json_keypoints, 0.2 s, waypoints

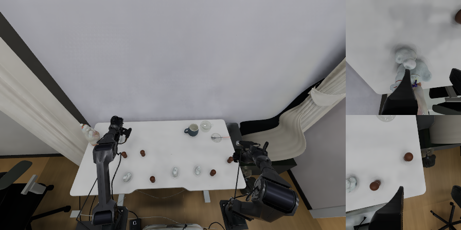R 250 -430 232, 24 -14 -96, -17 -98 10, 80. L 501 399 120, 3 28 -96, -98 18 2, 66. Camera -54 11 1057, 63 -3 -78, -5 -100 1
{"right": {"points": [220.9, -413.1, 347.5, 258.3, -381.2, 227.2, 241.2, -479.1, 237.4]}, "left": {"points": [498.0, 365.6, 235.2, 458.9, 407.0, 121.0, 543.8, 391.1, 118.9]}}

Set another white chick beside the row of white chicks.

{"right": {"points": [220.7, -412.1, 347.5, 258.3, -381.0, 227.1, 240.8, -478.7, 237.8]}, "left": {"points": [466.6, 362.3, 243.7, 429.1, 399.8, 127.8, 513.6, 386.4, 127.7]}}
